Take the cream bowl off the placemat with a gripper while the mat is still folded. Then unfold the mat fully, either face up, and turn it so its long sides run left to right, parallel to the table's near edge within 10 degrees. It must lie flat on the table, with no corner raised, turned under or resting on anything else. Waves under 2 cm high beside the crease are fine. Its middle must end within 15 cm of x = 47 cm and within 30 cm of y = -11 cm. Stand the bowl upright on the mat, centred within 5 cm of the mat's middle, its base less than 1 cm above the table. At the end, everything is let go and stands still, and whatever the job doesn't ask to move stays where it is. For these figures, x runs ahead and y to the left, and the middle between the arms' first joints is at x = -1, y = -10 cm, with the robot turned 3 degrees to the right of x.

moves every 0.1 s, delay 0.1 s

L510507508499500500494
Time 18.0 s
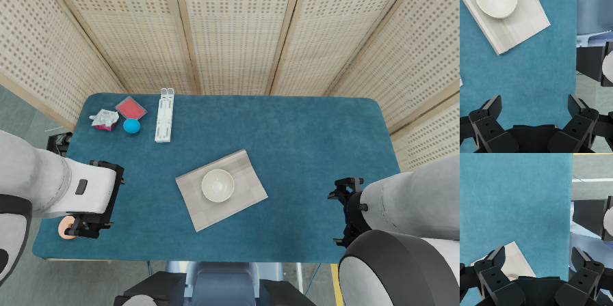C568 R566615255500600498495498400085e559530139 L441615263500600500494500400085e434530146

L521514516498499501494
L530520522497499501494
L538526527495498501493
L541529530494498500494
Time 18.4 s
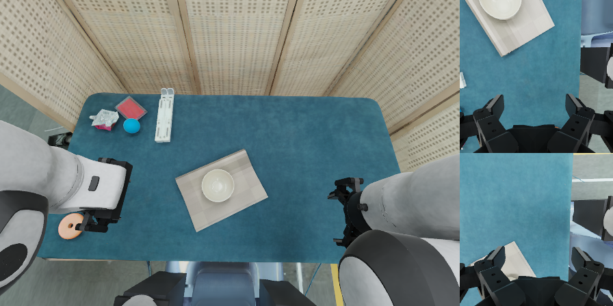C568 R566615255500600498495498400085e559530139 L445617266498600501494501400079e435529149

L541529532494497500494
L541529532494497500494
L541528532494497500494
L540527530494497500494
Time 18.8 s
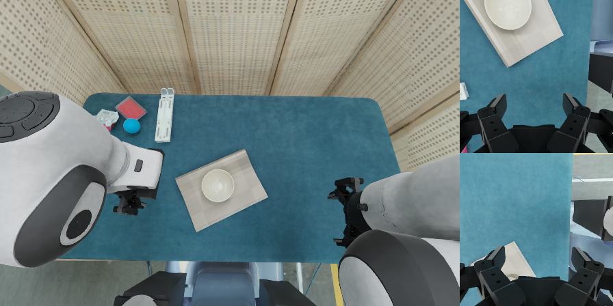C568 R566615255500600498495498400085e559530139 L455624274496600498495498400070e437524163

L541527530494497499493
L541527531495497499494
L541527530495497499494
L541528530495497500494
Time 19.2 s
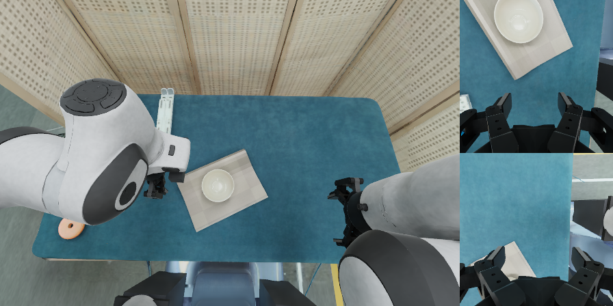C568 R566615255500600498495498400085e559530139 L465631282495600494496494400060e440522179

L541528530494497500493
L540528530495497500494
L539528531495497501493
L538529532495497501494
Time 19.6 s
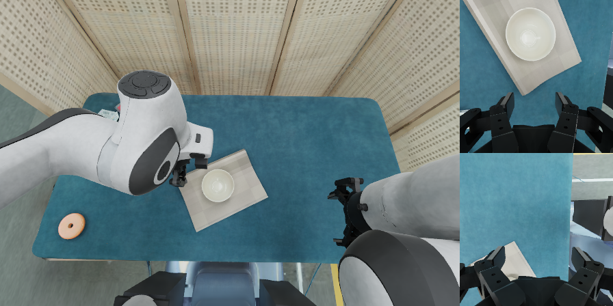C568 R566615255500600498495498400085e559530139 L474637288496600491498491400054e442522192

L536529531496498502493
L536531531496498503495
L535533529496498503495
L533532526497498503495
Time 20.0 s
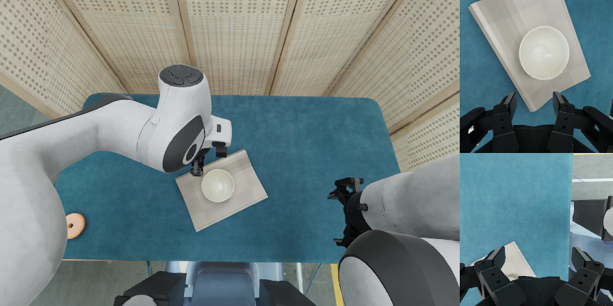C568 R566615255500600498495498400085e559530139 L484643296496599488500488401048e446526206

L525526520497499502500
L519525514
L514523509
L512522506
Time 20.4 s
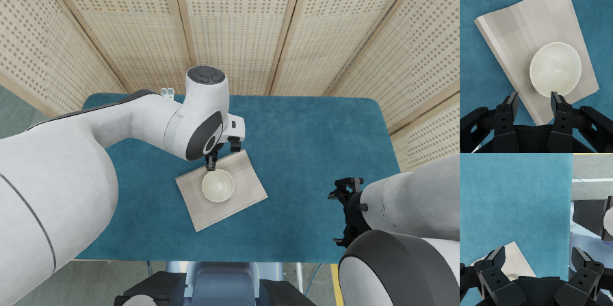C568 R566615255500600498495498400085e559530139 L493652302496599485500485401043e449531218

L511520504
L510518503
L509516503
L508515504
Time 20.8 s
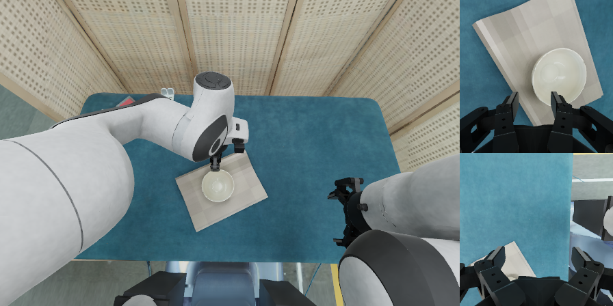C568 R566615255500600498495498400085e559530139 L496656302496599484501484401043e450533221

L507514504
L507514504
L507514504
L506511504
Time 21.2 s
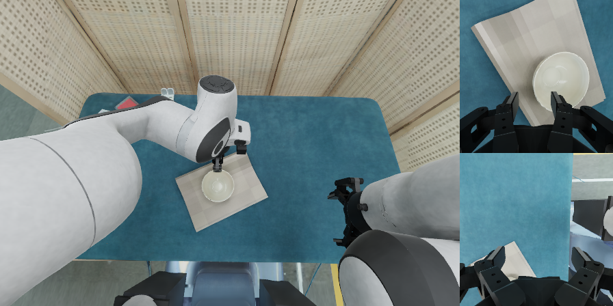C568 R566615255500600498495498400085e559530139 L497658302496599484501484401043e451534223

L504509503
L503507503
L502506503
L502506503
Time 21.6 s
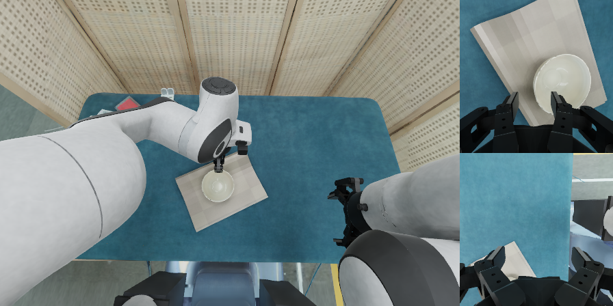C568 R566615255500600498495498400085e559530139 L498660302496599484501484401043e452534224

L502506503
L503506503
L503505502
L502503501
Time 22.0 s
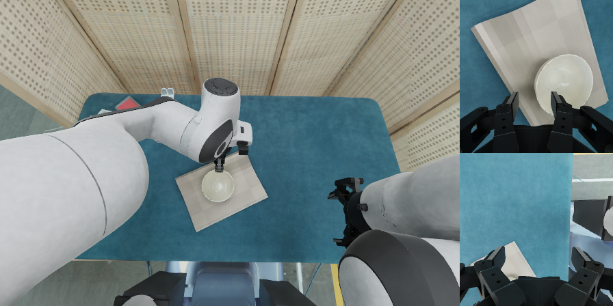C568 R566615255500600498495498400085e559530139 L498661303495599484501484401043e452535224

hold
hold
L499498500
L498498500
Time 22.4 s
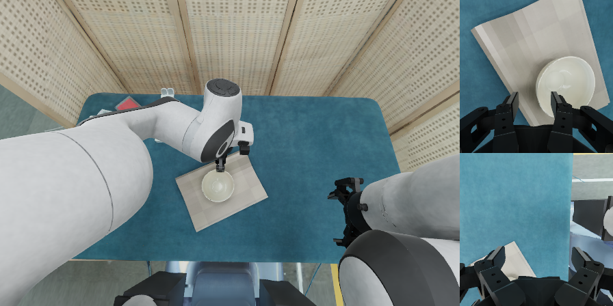C568 R566615255500600498495498400085e559530139 L499662303494599484501484401043e452536225

L498498499
L498498499
L498498499
L498498499
L498498499
L498498499
L498498499
L498498499
L498498499
L498498499
L498499499
L498499498
L499500498
L499500498
L499500497
L498513494501500501500
L498523492502500502500
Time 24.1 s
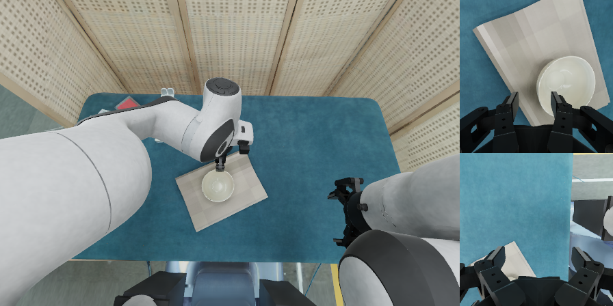C568 R566615255500600498495498400085e559530139 L499661304495599485501485401043e452536225

L499524493503500501500
L501527495
L503527498
L504526501
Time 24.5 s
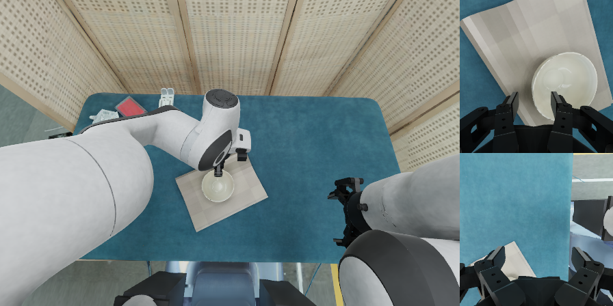C568 R566615255500600498495498400085e559530139 L497666300493599486501486401043e452536225

L505522503
L505522504
L506520505
L506520505
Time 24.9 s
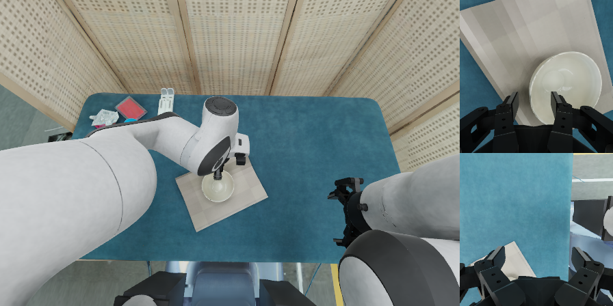C568 R566615255500600498495498400085e559530139 L496670299493599486501486401043e452536226

L506520505
L505520505
L505520505
L505518505
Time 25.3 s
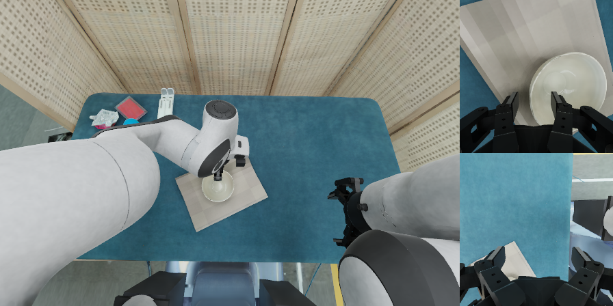C568 R566615255500600498495498400085e559530139 L496673299493599486501486401043e453537228

L506515505501499500460
L506512505501499500460
L506510505501499500460
L506510506501499500474
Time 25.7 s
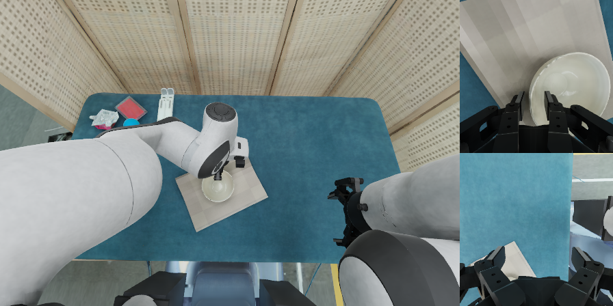C568 R566615255500600498495498400085e559530139 L496675299493599486501486401018e453538229

L506510506501499500490
L506509505501500500494
L505506505501500500494
L504505504500500500494
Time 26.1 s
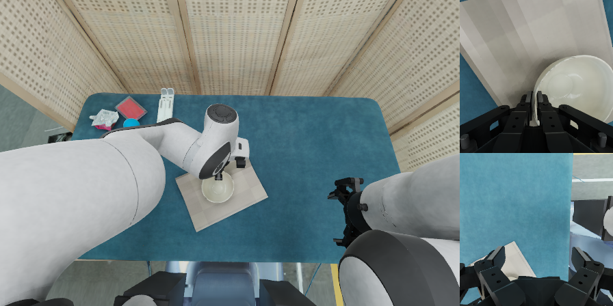C568 R566615255500600498495498400085e559530139 L497676299493599487501487401006e454539229

L504505504
L504505504
L503505504
L503505504
L503505504
L503505504
L503505504
L503505503
L503504503
L503504503
L503504503
L503504503
R497505506501495503500 L501490504
R495511513502490506500 L500475505
R492516518503487509500 L498462505
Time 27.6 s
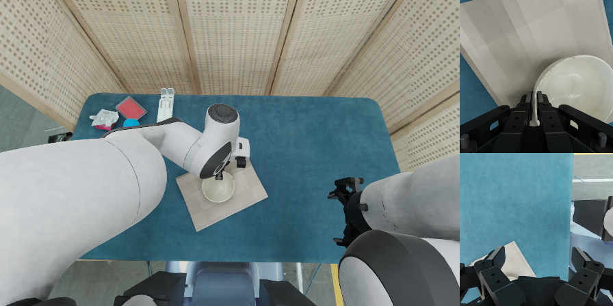C568 R566615256500600499496499400085e559530139 L497676300493599487501487401006e454539229

R490522521503484511494 L489452503
R488525522503483512494 L480445500
R488525521503484512495 L474446496
R487525521502484512500 L463457493497500497494
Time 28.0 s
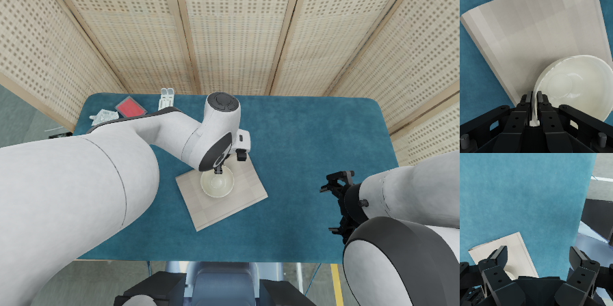C568 R565618261492600502509503400079e562528142 L496669303492599488502488401006e453537227

R488524522503483512500 L455469489495501496494
R488522522503483511500 L452481485494501495494
R489522523503483511495 L449488483494501495494
R489521524503484511495 L450490482494501495494
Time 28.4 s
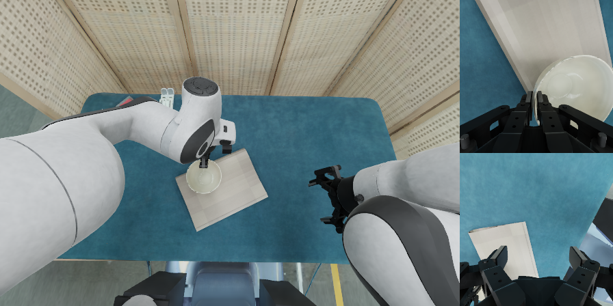C568 R562625267480598504526509404079e567525151 L483660304492599487503487401006e448532221

R489520525503484511495 L453490482494501495494
R490520526503484511500 L454488482494501495494
R490521527503483511500 L454487483495501495494
R491520527503484510500 L456487483495501495494
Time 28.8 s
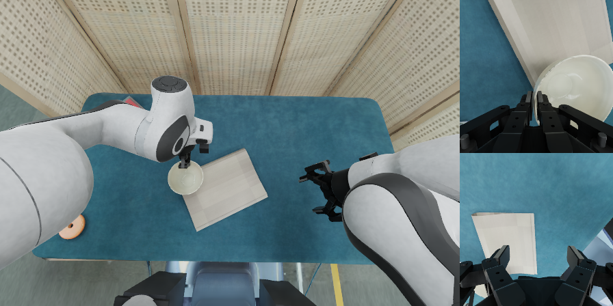C568 R559629271470595504538515409074e569523159 L470660303492598483503483401006e445531220

R491521527503484510494 L455487483495501494494
R491522527503484509494 L455487482495502494494
R491522527503484509495 L457487483495502494494
R492522527503483509500 L457488483496501494494
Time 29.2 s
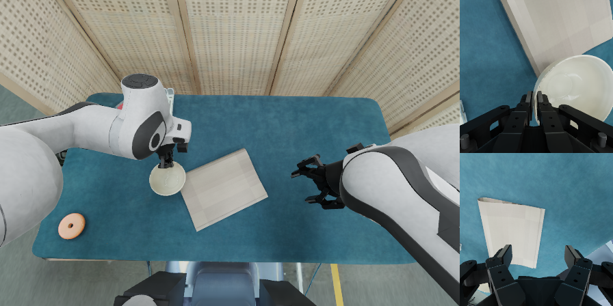C568 R556635278459591501552525418068e570522172 L453660302493598479503479402006e441530219

R492522527503483510500 L458488483496501494494
R492521525502483510500 L459488484496501494494
R492521525502483510495 L459488484495501494494
R491521525502483510495 L458488484495501493494
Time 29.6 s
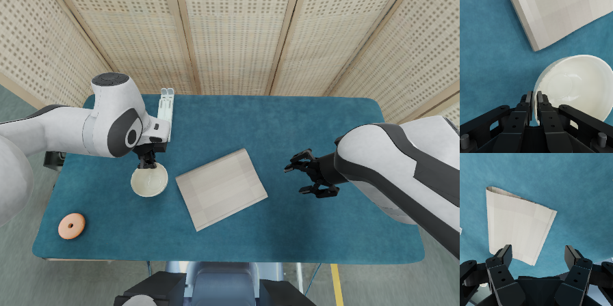C568 R553640284450587498561533428068e568523185 L439660301494597476503476403006e438530218

R491521525503483510495 L459488485496501493494
R490523528503481512500 L474488488497501494494
R489526530504478513500 L489487491498501494494
R489529533504477515494 L502487493499502495494
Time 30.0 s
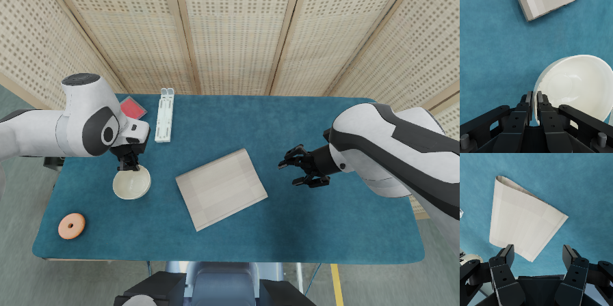C568 R550645290443581492569543441062e564526199 L426660299496596473503473404006e435530218

R491532536505476515494 L508487494499502495494
R492533537505476516492 L508488494499502495494
R491533537505475516500 L508488493499502495494
R490532537505475516495 L507489494499501496494
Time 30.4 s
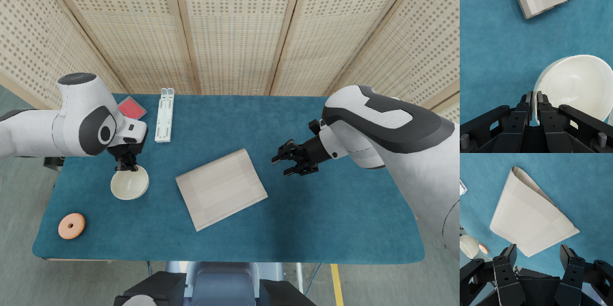C568 R547652298435574482574555461055e560534217 L425659298497596472502472404006e434530218

R489531537505476517500 L505491495500501497494
R488531538505476517495 L502496497
R488530538505476517500 L500500497
R489530538505476517495 L499503497
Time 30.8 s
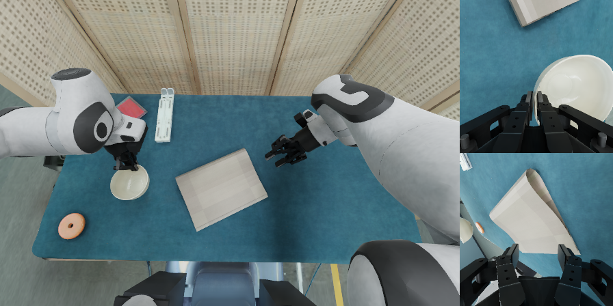C568 R543660307431565469572567482050e561547233 L427656298499596472500472404006e434529215

R490530537505476517500 L499504497
R492529534505476516494 L499503499
R495527530504478514500 L500502501
R498524525503480512500 L500501502
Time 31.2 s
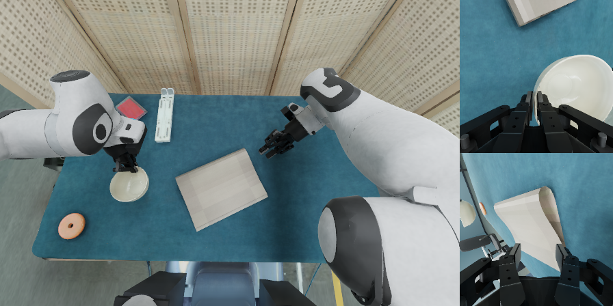C568 R539667316429556457562578501044e563564246 L427656296500596471500471404006e434529215

R501517517502486508500 L500501503
R503514514502488506500 L500501502
R504511511502489505500 L500501502
R503508510502489505500
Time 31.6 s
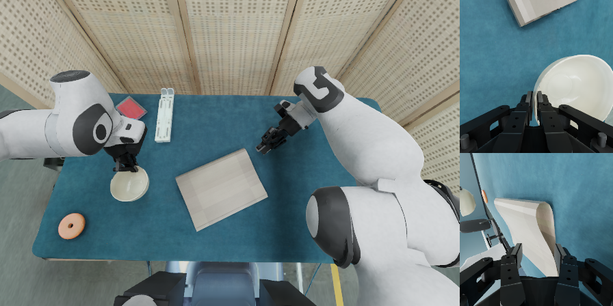C568 R537672321431552450554583510042e566580252 L427656297500596472500472404006e434529215

R503508509502490505500
R503510508502491505500
R503511507502491505500
R504512507502491505500
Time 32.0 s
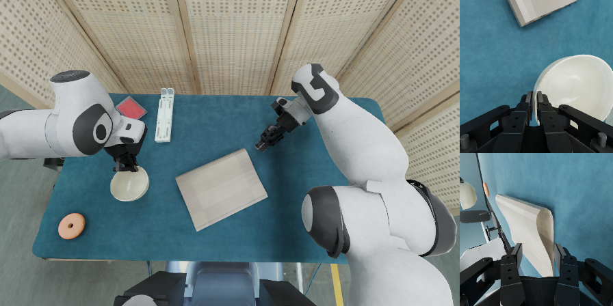C568 R536673324432550446550585516042e567589254 L427657297500596472500472404006e434529215

R504510505501493503500
R505508503501494502500
R506506501500496501500
R506503500500497500500
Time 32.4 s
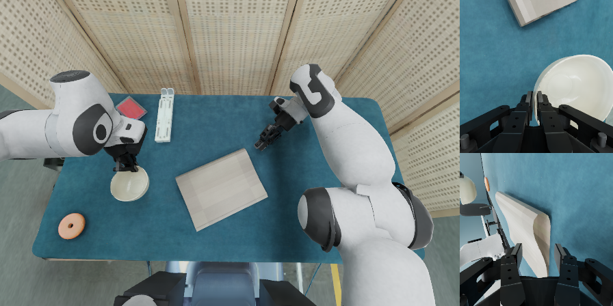C568 R535675326433548443546587519042e569597255 L427657297500596472500472404006e434529215

R505502499
R505501498
R503501498
R502502499
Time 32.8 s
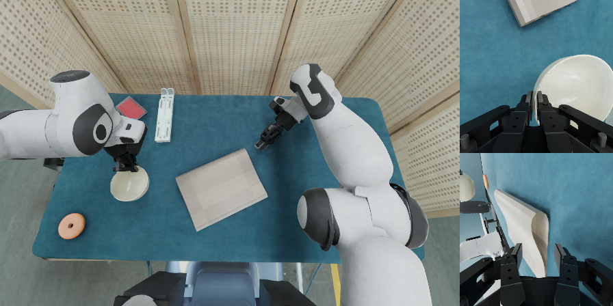C568 R536676326435549442546586521042e569600256 L427657297500596472500472404006e434529215

R501502499
hold
hold
hold
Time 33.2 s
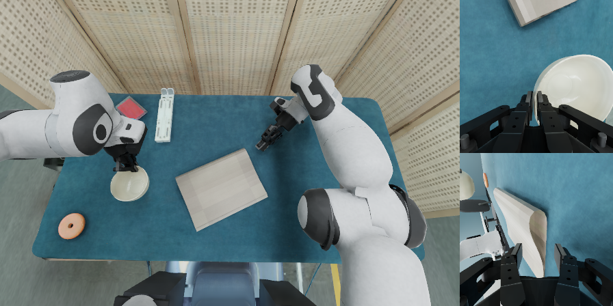C568 R537676325435548442545587521042e570601256 L427657297500596472500472404006e434529215

hold
hold
hold
R489504493
R481509487
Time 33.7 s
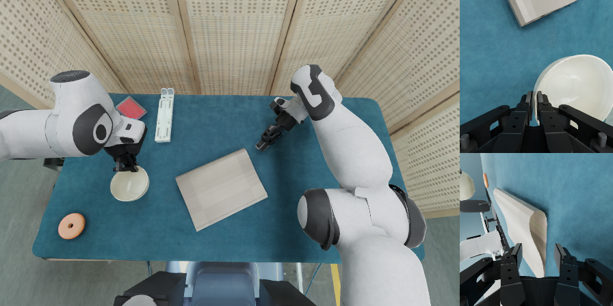C568 R537676326435548442545587520042e570601256 L427657297500596472500472404006e434529215

R480510486
R478508483
R480503482
R483499482
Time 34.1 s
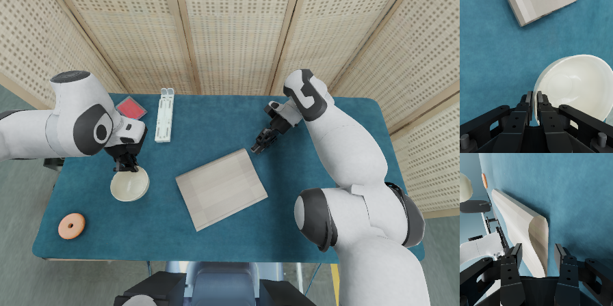C568 R532679323435547441546587519042e568599256 L427657297500596472500472404006e434529215

R489497485
R492497486503500501500
R494498487503500501500
R494500488503500501500
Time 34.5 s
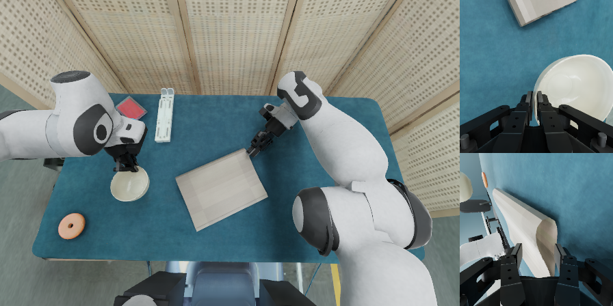C568 R527679320435547440546587518042e564592255 L427657297500596472500472404006e434529215

R493501488503500501500
R492501488503500501500
R492501488503500501500
R494500490503500501500
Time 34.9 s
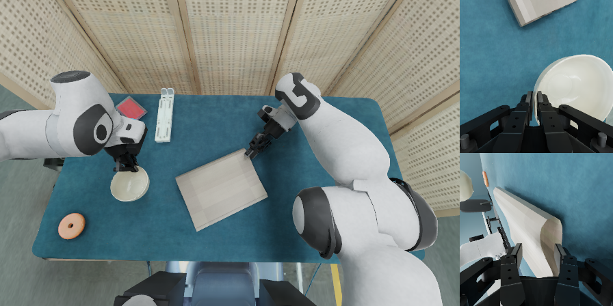C568 R526679318435547440546587518042e563589255 L427657297500596472500472404006e434529215

R496500492503501500460
R498500494504501500460
R500500495504501501460
R500500495504500501475
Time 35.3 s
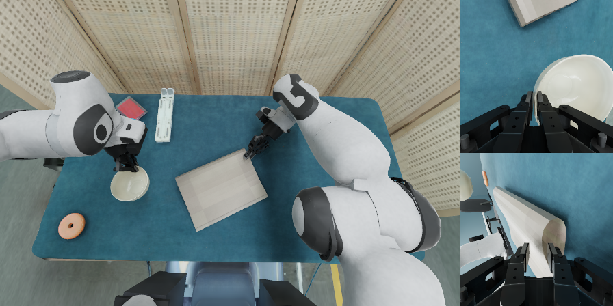C568 R524679317435547440546587518018e563587254 L427657297500596472500472404006e434529215

R500500495503500501490
R500502496502501500491
R500504495501501499491
R501506495500501499491
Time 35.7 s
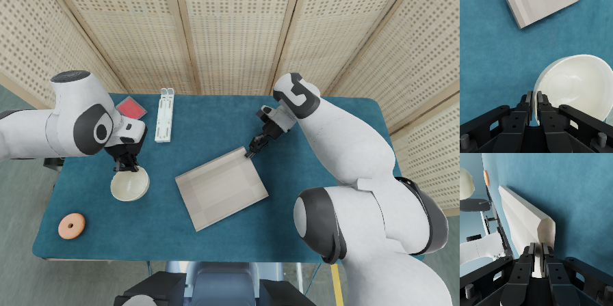C568 R524678317435548441545587521009e562585254 L427657297500596472500472404006e434529215

R501506496
R500505497
R499503499
R499502501
